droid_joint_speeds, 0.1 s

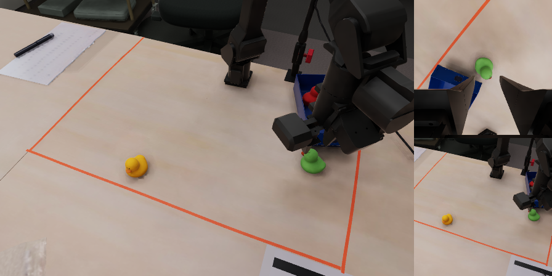R joints 43 100 72 -62 0 2, 226 209 67, -1 0 -100, 65 -76 -1, 44. Camera 614 130 500, -60 -22 -77, -32 95 -2

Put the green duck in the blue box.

[0.01, 0.03, -0.22, 0.28, 0.01, 0.08, 0.49]
